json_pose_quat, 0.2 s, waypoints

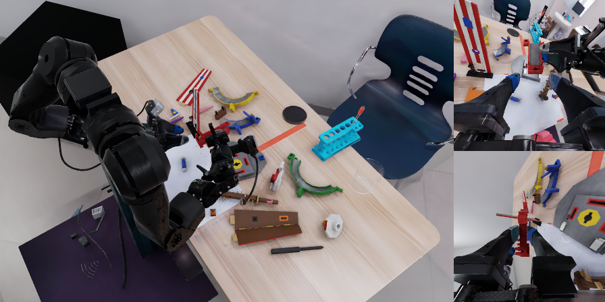R 296 29 144, 45 80 -39, 8 -47 -88, 14. L 210 77 153, 88 -36 -32, -22 -88 42, 53. Camera -98 -572 1094, 33 47 -82, 83 -56 1
{"right": {"position": [0.296, 0.029, 0.144], "rotation": [0.508, -0.829, 0.087, -0.219], "gripper": 0.014}, "left": {"position": [0.210, 0.077, 0.153], "rotation": [0.240, 0.811, 0.025, 0.534], "gripper": 0.053}}

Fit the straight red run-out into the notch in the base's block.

{"right": {"position": [0.295, 0.031, 0.146], "rotation": [0.508, -0.828, 0.087, -0.221], "gripper": 0.000}, "left": {"position": [0.223, 0.070, 0.151], "rotation": [0.239, 0.808, 0.024, 0.537], "gripper": 0.052}}
